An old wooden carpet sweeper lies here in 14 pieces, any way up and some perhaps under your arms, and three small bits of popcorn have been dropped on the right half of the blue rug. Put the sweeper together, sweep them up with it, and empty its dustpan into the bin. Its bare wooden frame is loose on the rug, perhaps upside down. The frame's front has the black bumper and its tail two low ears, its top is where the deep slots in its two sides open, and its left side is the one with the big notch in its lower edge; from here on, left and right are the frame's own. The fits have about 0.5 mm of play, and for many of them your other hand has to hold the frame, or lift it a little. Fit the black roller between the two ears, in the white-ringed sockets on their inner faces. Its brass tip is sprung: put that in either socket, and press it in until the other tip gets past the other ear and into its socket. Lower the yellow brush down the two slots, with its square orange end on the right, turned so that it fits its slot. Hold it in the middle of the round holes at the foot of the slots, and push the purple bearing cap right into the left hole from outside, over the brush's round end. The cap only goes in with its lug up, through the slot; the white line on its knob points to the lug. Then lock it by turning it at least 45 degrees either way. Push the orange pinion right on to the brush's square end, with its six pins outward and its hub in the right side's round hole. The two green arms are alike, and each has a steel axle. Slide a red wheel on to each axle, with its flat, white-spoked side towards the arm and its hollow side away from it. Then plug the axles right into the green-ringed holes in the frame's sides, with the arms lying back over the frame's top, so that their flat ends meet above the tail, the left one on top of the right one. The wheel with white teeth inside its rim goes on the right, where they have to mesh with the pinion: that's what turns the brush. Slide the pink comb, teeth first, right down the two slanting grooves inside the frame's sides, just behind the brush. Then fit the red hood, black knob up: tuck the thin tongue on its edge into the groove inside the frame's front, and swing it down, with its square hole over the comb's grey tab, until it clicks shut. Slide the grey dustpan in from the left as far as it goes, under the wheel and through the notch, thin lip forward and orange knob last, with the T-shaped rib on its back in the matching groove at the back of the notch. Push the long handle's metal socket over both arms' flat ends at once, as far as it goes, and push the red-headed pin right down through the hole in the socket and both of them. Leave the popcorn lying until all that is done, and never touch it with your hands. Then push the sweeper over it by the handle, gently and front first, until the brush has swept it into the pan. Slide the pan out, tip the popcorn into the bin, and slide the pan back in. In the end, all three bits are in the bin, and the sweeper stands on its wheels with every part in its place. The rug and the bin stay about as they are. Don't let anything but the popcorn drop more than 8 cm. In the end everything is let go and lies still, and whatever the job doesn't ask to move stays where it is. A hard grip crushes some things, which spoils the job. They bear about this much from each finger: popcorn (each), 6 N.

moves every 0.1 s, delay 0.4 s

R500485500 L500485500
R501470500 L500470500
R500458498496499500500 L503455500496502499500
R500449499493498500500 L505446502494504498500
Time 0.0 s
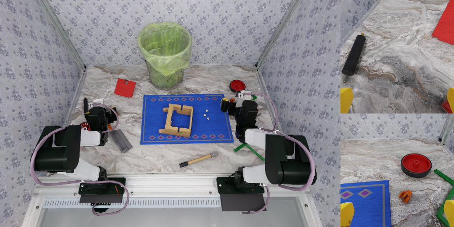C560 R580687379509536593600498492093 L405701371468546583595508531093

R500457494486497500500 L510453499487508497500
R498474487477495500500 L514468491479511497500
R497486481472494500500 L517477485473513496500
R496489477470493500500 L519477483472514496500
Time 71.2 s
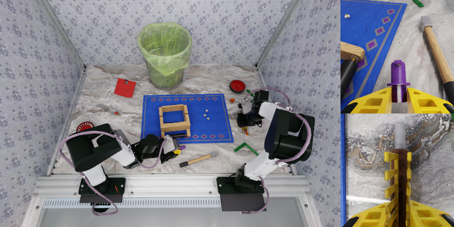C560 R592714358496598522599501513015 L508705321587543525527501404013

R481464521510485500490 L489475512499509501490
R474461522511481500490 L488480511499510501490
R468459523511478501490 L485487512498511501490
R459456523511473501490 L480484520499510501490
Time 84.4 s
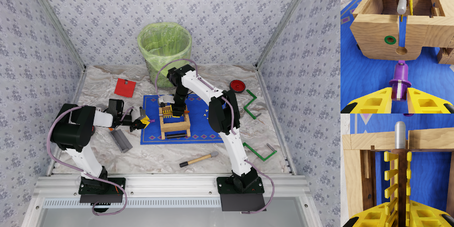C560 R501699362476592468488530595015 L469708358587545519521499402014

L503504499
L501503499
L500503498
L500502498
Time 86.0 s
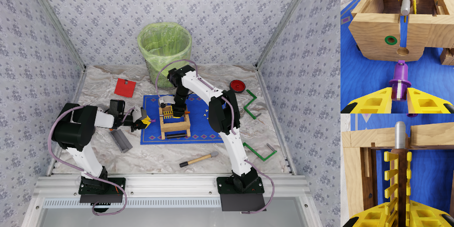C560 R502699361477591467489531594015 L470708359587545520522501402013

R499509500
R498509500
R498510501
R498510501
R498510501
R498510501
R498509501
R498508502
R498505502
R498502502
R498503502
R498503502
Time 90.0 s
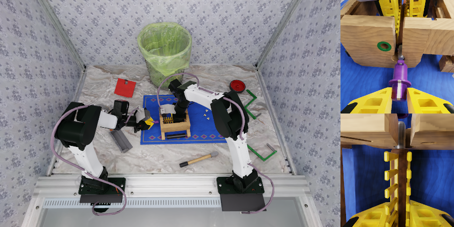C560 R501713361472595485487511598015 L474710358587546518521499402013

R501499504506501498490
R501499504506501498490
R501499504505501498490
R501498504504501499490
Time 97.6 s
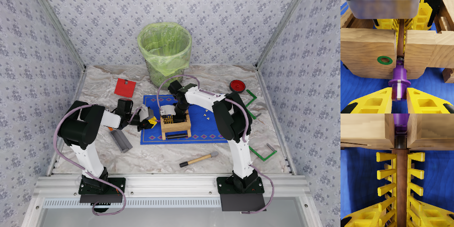C560 R502713362473596493488504599027 L479709359588545517519499402013

R517453507500499504500
R515451508499498507500
R507457512498498514500
R500462512496497522500
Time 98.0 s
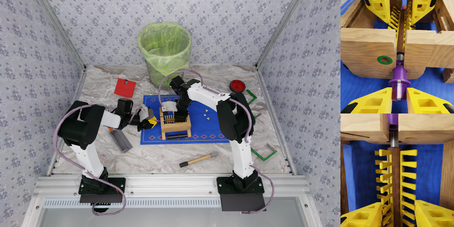C560 R504706364473596494490503599033 L479709359588545517519499402013

R493473513495497527496
R489479515495497530500
R484488517497496532500
R481495519499496532500
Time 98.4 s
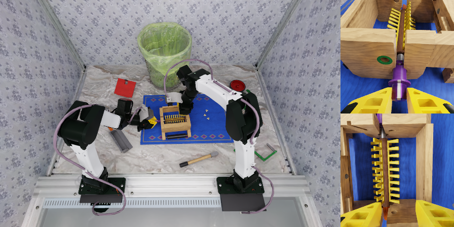C560 R508694369467594497491500600035 L478709359588545517519499402013

R483502516499496526500
R484511508498496519500
R484517504497496513500
R485519501497496510500
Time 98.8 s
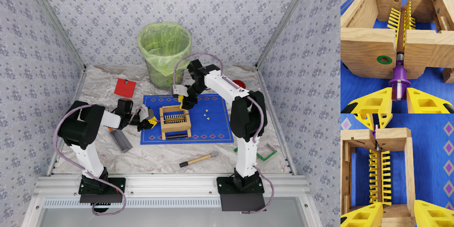C560 R509688373446584494492502600031 L478709359588545517519499402013

R488518501497496508500
R489518500496497507500
R489518499496497506500
R489520498496497505500
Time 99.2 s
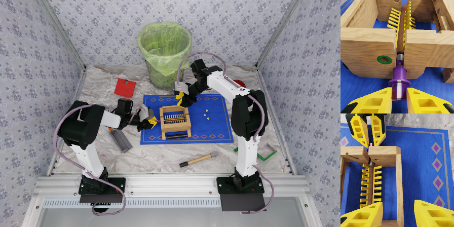C560 R506688376435575495491499600031 L478709359588545517519499402013

R490522498496497504500
R490520497495497504500
R491517497495497504500
R491515496495497504500
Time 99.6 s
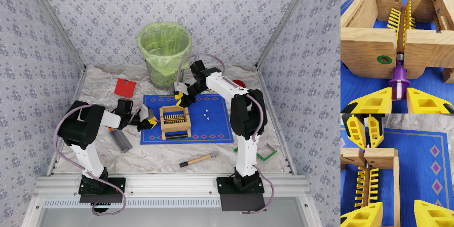C560 R504689377433574495491498600031 L478709359588545517519499402013

R492513496496498504500
R492513496496498504500
R492513496495498504500
R493510497496498504500
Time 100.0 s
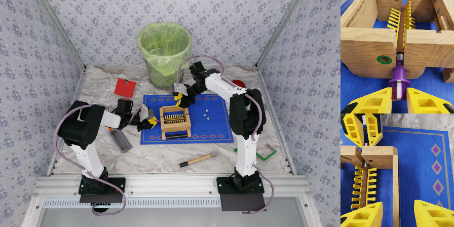C560 R504691377433574495490498600031 L478709359588545517519499402013

R495506498497499503500
R497500499
R499497500
hold
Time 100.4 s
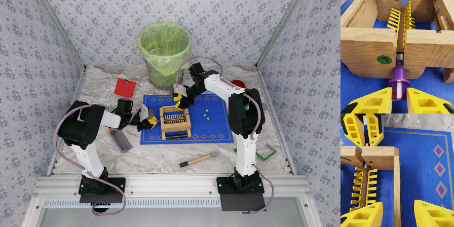C560 R503694376431572493489500599031 L478709359588545517519499402013

hold
hold
R498506500
R496511499
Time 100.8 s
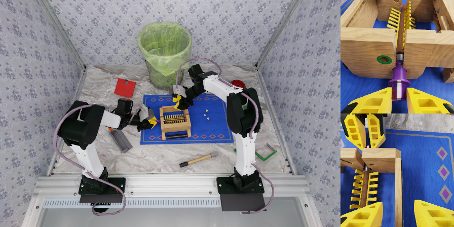C560 R502695376430570491488501599031 L478709359588545517519499402013

R495515499
R495514500
R496513502
R497513503
R497513502
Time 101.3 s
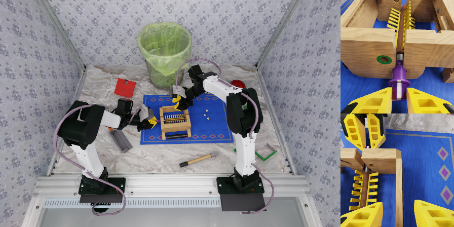C560 R501696376429570491488501599031 L478709359588545517519499402013

R496514501
R497511500
R498510501
R499510501
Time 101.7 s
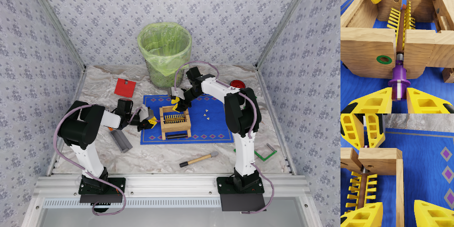C560 R500699376429570491488501599031 L478709359588545517519499402013

R500509502499501499493
R500509501499501498493
R500507501
R500505501
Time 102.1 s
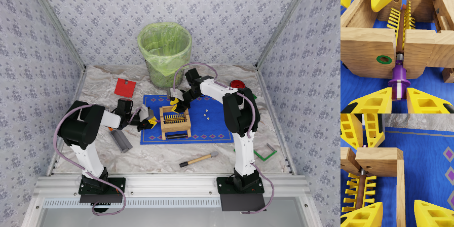C560 R498700376429570491488501599031 L478709359588545517519499402013

R501505501
R501505502
R501505502500500499493
R501504501500500499493
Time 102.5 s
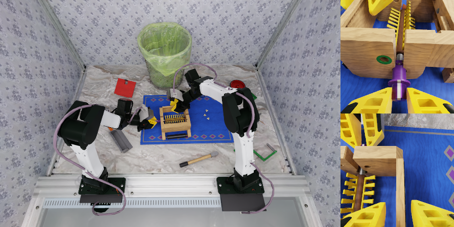C560 R498701375429570491488502599025 L478709359588545517519499402013

R501501502
R501499502
R501498502
R501499502
R501498502502500499481
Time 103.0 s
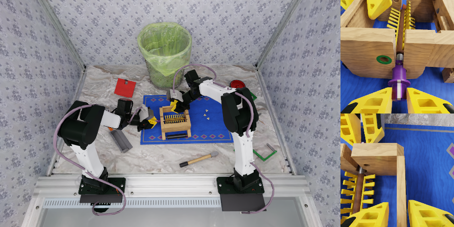C560 R498703375429570490489503599019 L478709359588545517519499402013

R501498502502500499481
R500498501501500500493
R501498500500500500493
R501498500500500500493
hold
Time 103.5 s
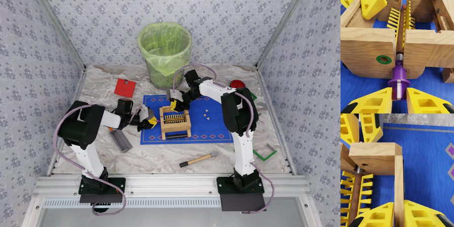C560 R498703376429570490489502599008 L478709358588545516519499402013

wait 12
L499500502500501499490
L497500503500501498490
L497500503500503497490
L498501504500504497490
L502501503500505496490
L507501501500505496490
L509501501500505496490
L511500501500505496490
L512500502500504496490
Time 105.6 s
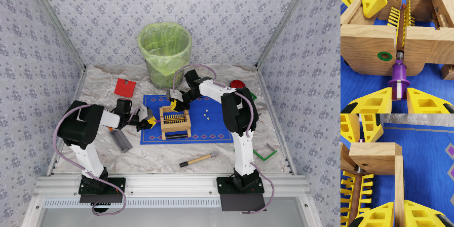C560 R498703376429570491489502599008 L477709359588545516518498402013

L513500503500504496490
L514500503501504496490
L515500503501504496490
L515500503501503496490
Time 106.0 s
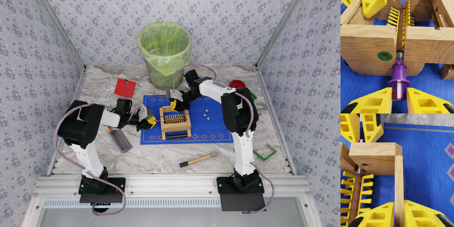C560 R498703376430570491489502599008 L478709359588545515518498402013

L515500503501503496490
L514500503501503497490
L513500503502503497490
L513500503502503497490
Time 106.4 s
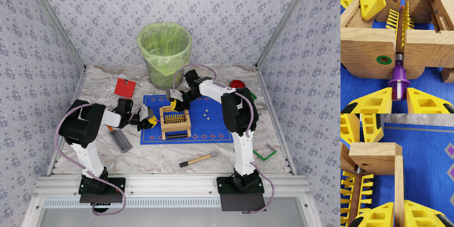C560 R498703376430570491489502599008 L479709359589544514517498401013

L513500503502503497490
L512500503502503497490
L512500503502503497490
L511500502502503498490
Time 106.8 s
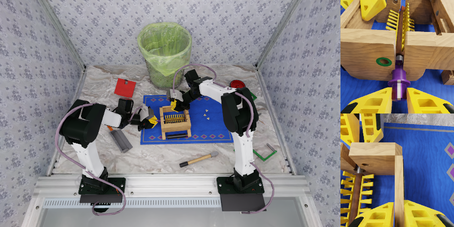C560 R498703376430570491489502599008 L479709359589544514517497402013

R498499499 L510500502502503498490
R498499499 L510500502502503498490
R497499499 L509500501502503498490
R496500499 L508500501502503499490
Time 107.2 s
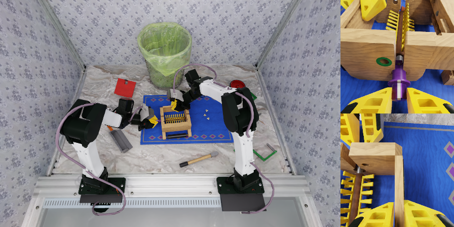C560 R499703376430571491489502599008 L480709359589543514517497402013

R496500499 L508500501502502499490
R496500499 L508500501502502499490
R496500499 L508500501502502499490
R497500499 L508500501502502499490
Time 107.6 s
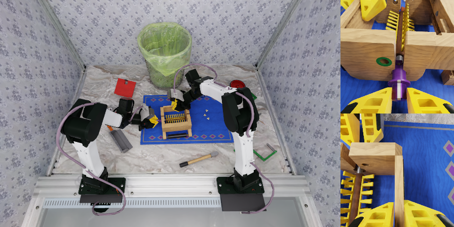C560 R499703376430571491489501599008 L480709359590542514517497401013

R497500499 L508500501502503499490
R497500498 L508500501502502499490
R497500498 L508500501502502499490
R497500498 L508500501502502499490
R497500498 L506500503502503499490
R497500498 L505500504503503499490
R497500498 L505499505503504498490
R498500498 L505499505503505499490
R498500498 L505499505504505499490
R498500498 L505499505504505499490
R498500498 L505499506505505499490
R497500498 L505499506505506499490
R497500498 L504499505504505499490
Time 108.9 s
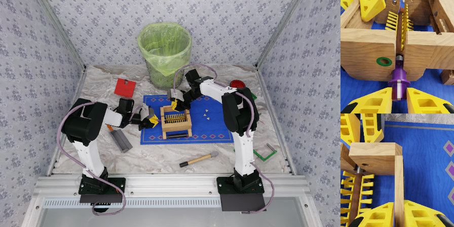C560 R499703376430571491489501599008 L480710360590542512515496401013

R498500498 L504499505504504499490
R498500498 L503499505504502499490
R498500498 L503499505504502499490
R498500498 L503499505504502500490
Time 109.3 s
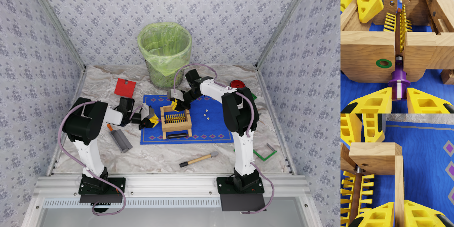C560 R499703376430571491489501599008 L481710360591541509512497401013

R498500498 L503499505504502500490
R498500499 L502499504503501500490
R498500498 L502499504503501499490
R498500498 L502499504503501499490
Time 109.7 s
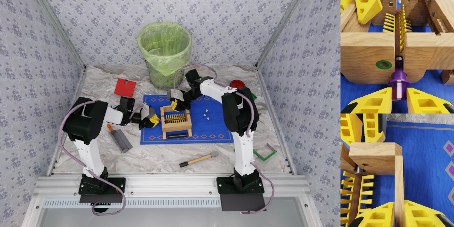C560 R499703376430571491489501599008 L481710360591541508511497401013

R498500499 L502499504503501499490
R498500499 L502499504503501499490
R498500499 L502499504503501499490
R498500499 L502499504503501499490
R498500499 L505499503503502499490
R498500499 L508499502503502499490
R498500499 L509499502503502499490
R498500499 L510499502503502499490
R498500499 L511499502503502499490
R498500499 L513499501503502499490
R498500499 L514499501503502499490
R498500499 L516499501503502499490
R498500499 L517498501504502500490
R498500499 L517498501504502500490
R498500498 L516498501505503500490
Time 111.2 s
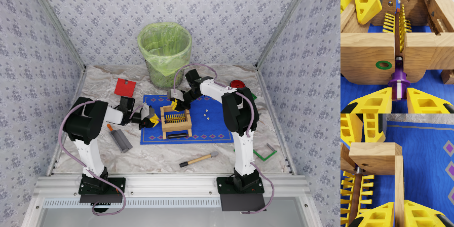C560 R499703376430571491489501599008 L481710360591541508510497401013

R498500498 L516498501505503500490
R498500498 L516498501505503500490
R498500498 L516498501505503500490
R498500498 L516499501505503500490
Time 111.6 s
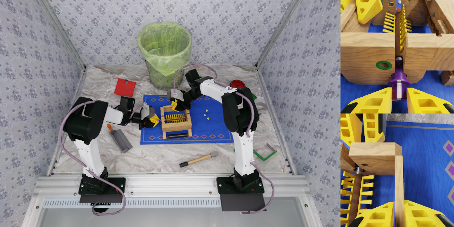C560 R499703376430571491489501599008 L481710360591541508511496401013

R498500498 L516498501505503500490
R498500498 L516498501505503500490
R498500498 L516499501505503500490
R498500498 L516498501505503500490
R498500498 L516498501505503500490
R498500498 L516498501505503500490
R498500498 L516499501505503500490
R498500498 L512498502505502500490
R498500498 L508497503505501499490
R498500498 L506496503506501499490
R498500498 L505496502506501499490
R498500498 L503495502506501499490
R498500498 L502495501506501499490
R498500498 L504495500506501499490
R498500498 L507495498506502499490
R498500498 L508495498506502499490
R498500498 L509495499506502499490
R498500498 L510494499506502499490
R498500498 L510494499506502499490
R498500498 L511494499506502499490
R498500498 L512494499506502499490
R498500498 L513494499506502499490
R498500498 L514494499506502499490
R498500498 L514494500506502499490
R498500498 L514494500506502499490
R498500498 L514494499506502499490
R498500498 L513494499506502499490
R498500498 L513494499507502499490
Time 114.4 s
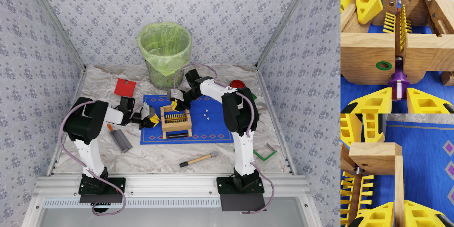C560 R499703377430571492489501599008 L481710360591541508511496401013

R498500498 L513494499507502499490
R498500498 L513494499507502499490
R497500498 L513494499507502499490
R497500498 L513494499506503499490
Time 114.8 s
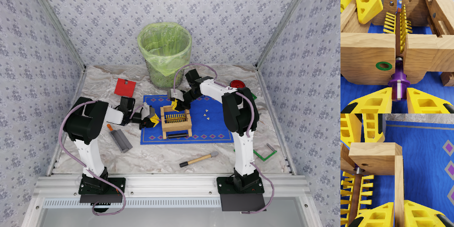C560 R499703377430571492489501599008 L481710360591541508511495401013

R498500498 L513494499506503499490
R498500498 L513494499506503500490
R498500498 L513494499506503499490
R498500498 L513494499506503499490
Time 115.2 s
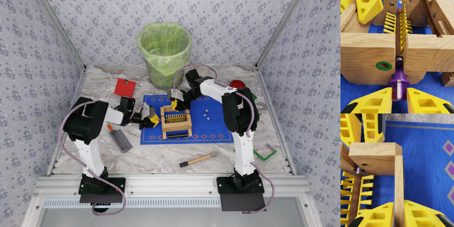C560 R499703377430571492489501599008 L481710360591541509512495401013

R497500498 L510495501506502500490
R497500498 L506495502506501501490
R498500498 L505495502506501502490
R498500498 L503496502506501503490
R498500498 L502496502506501503490
R497500498 L500496502505500504490
R498500498 L499497502504500505490
R498500498 L497497502504500505490
R498500498 L500497501504500505490
R498500498 L503497499503500504490
R498500498 L504497499503500504490
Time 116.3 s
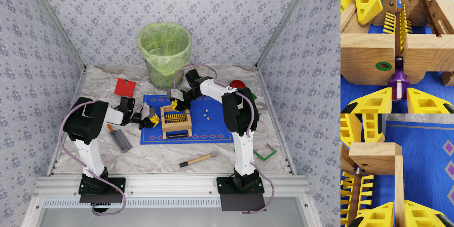C560 R499703377430571492489501599008 L481710360591541509511497401013

R498500498 L504496499502500503490
R498500498 L504496499502500503490
R499500498 L504496499
R499500498 L504496499
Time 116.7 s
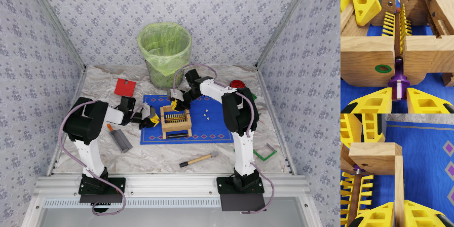C560 R499703376430571492489501599008 L482709360590542509510499401013

R499500498 L504496499
R499500498 L504495499
R499500498 L505495499501500501490
R499500498 L505495499
